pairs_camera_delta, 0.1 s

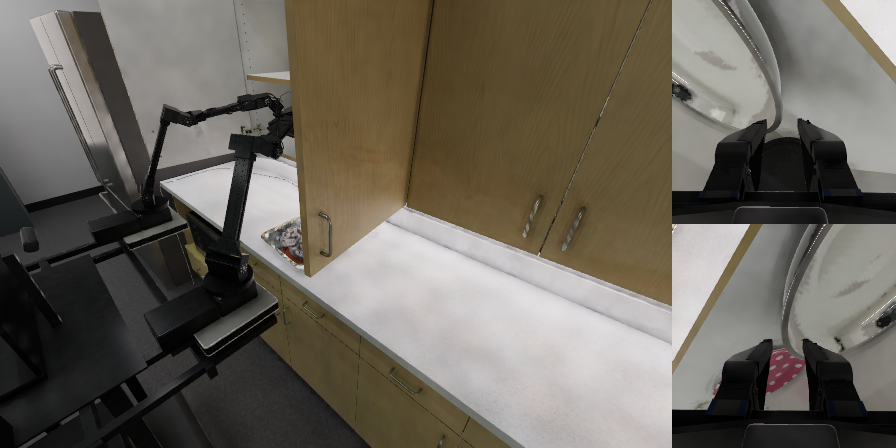R -7 -301 1159, 41 46 79, -3 -86 52, 29. L -171 -395 1322, 46 43 78, -88 29 37, 30. Camera 780, 0 -85 -52

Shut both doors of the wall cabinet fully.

R: position x=-1 y=+0 z=-1 rotation rx=+0.1 ry=+0.1 rz=+0.2 grip=+1 | L: grip=+1
